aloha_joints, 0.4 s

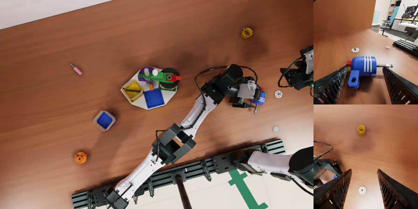R joints -52 101 72 -44 -31 -58, 299 -493 126, 57 11 -81, 18 -98 -1, 58. L joints -58 168 136 1 60 26, 225 -383 31, -50 -83 -26, -86 51 1, 79. Camera 263 22 888, 4 -1 -100, -26 -97 0
[-1.011, 2.940, 2.372, 0.019, 1.041, 0.453, 0.84, -0.913, 1.765, 1.261, -0.774, -0.546, -1.008, 0.61]

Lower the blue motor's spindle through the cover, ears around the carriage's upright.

[-1.009, 2.917, 2.374, 0.036, 1.051, 0.450, 0.44, -0.913, 1.765, 1.261, -0.774, -0.546, -1.008, 0.63]
